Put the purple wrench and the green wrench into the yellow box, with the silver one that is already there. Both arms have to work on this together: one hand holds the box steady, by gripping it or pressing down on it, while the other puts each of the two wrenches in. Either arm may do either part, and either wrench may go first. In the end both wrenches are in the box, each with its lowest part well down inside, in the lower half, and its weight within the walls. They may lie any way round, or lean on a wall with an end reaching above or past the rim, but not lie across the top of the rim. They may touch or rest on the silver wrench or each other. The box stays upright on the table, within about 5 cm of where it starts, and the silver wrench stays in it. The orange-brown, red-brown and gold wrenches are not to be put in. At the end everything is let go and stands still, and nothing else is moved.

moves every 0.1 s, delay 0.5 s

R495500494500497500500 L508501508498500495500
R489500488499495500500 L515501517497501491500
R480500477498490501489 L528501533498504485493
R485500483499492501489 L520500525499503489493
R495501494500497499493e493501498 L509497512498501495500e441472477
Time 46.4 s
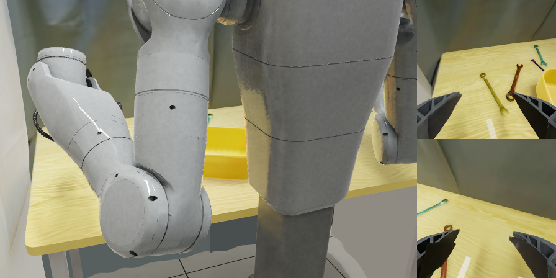C524 R567588552453559566581498559079e595583438 L435590475496559581600500505079e482575363

R487501486499494500500e495501496 L517500520493500488500e405454478
R474498473498488502491 L536508534487503479494e392453506
R470500466498485501491 L552514548482505470494e392455538
R470501466498485500487 L559517556478508466491e401461566
R470502465498485500491 L563520560473511464494e414464587
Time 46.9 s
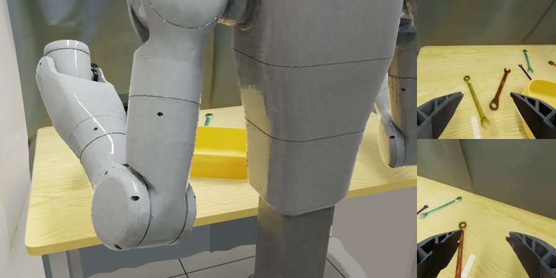C524 R562589546447560560574499567069e597582436 L443589485507560580599483503072e473576370

R470502465498484501487 L561521562470514477491e423457607
R470503464497484501491e518495495 L557519563470517491494e436447621
R470503465497485501495e520494498 L550515563476516511500e462451622
R471505465498485500500 L544512563482513525500e489457620
R470505465498485500500 L546507564488511533500e513463616
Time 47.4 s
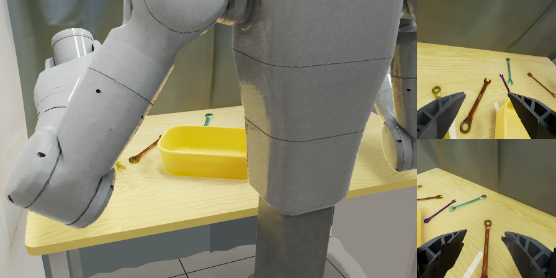C524 R547588531433560544556503582053e599582433 L459588502532560573589455498062e448566380

R469504464498484501500 L547501561493510535500e533466606
R473503469498486501500e515495507 L540497548497507527500
R477502474498488500500e517494510 L528501537498504521500
R486504482499492499500 L520502525498503514500
R490502487499495500500 L514501517499502510500e518476527
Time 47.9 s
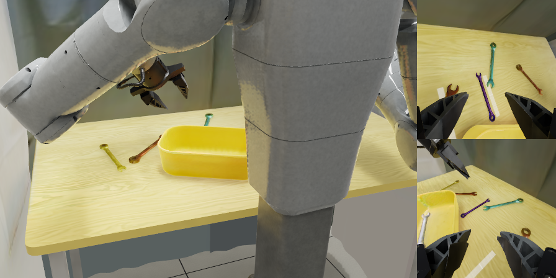C524 R532589513423560522533507594045e605580432 L483596528533584544594466495056e437554421

R495501494e507497504 L503501509499500505500e505481514
R498500497e507497504 L499499504
L498500501
hold
hold
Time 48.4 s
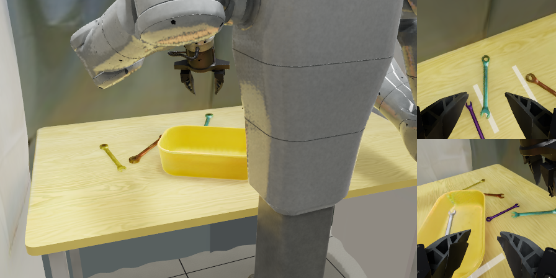C524 R522591502420560506515510598045e609579434 L498596545507592539599498488056e452543451

R494506500 L501508501498500500488
R489513500 L501516503497500501488
R482525499 L501530505494499501479
R477533499 L501540506491499501485e522492515
R479534497 L499541504492499501492e522490515
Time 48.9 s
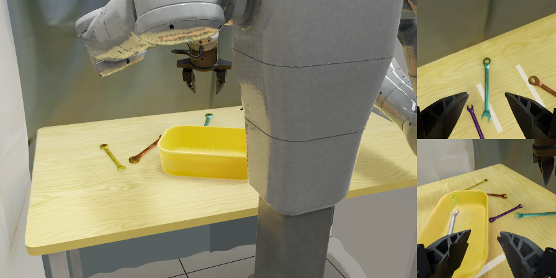C524 R521591501420560505514510598045e610579435 L498595546505592539599500488056e454540455

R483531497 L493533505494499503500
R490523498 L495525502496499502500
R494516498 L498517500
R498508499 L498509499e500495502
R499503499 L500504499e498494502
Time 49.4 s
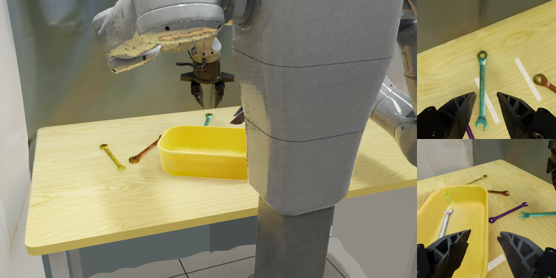C524 R513603501420560506514510598045e605580433 L500610548505596529599499488031e461539459

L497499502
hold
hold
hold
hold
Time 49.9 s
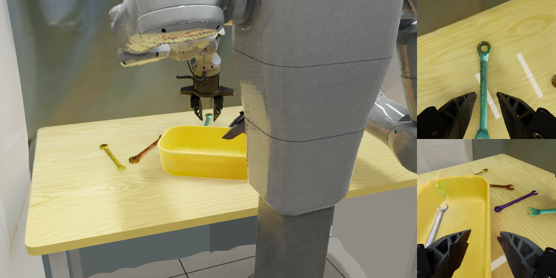C524 R510609501420560505514510598045e603581432 L499617548503597525599500488031e465538461

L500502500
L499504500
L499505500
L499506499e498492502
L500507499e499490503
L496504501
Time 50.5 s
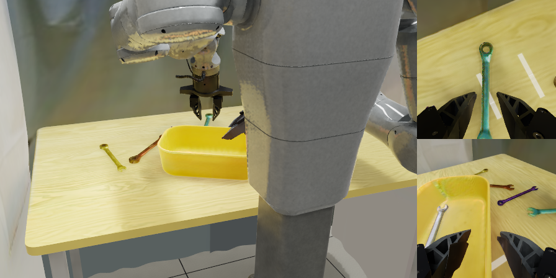C524 R510609501420560505514510598045e602581432 L498617548503597526599500489031e465536462

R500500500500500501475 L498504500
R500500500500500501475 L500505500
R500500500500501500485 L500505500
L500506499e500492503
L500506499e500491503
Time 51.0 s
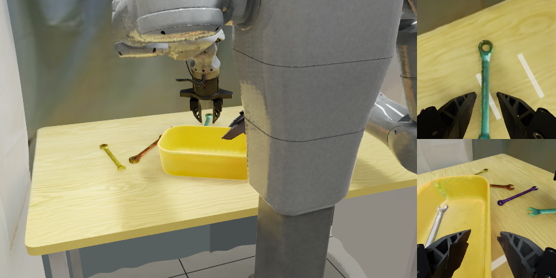C524 R510609501420560505514510598045e602581432 L498620548503597526599500489031e466535462

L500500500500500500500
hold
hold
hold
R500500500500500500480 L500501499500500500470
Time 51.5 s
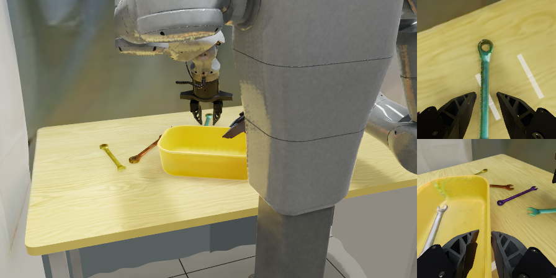C524 R510610501420560506515510598021e602581431 L499621549504596526599499489031e466533463

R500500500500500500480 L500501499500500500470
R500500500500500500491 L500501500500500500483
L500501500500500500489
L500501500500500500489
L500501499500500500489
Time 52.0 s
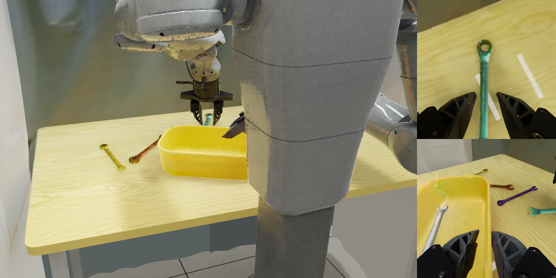C524 R510610501420560506515510598009e602581431 L499621549504596526599499489018e467532463

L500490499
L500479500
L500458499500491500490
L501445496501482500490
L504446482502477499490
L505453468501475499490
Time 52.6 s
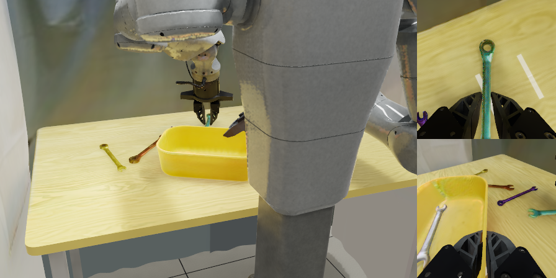C524 R510609501420560506515510598003e602581431 L499621548504597525599499489013e465531463

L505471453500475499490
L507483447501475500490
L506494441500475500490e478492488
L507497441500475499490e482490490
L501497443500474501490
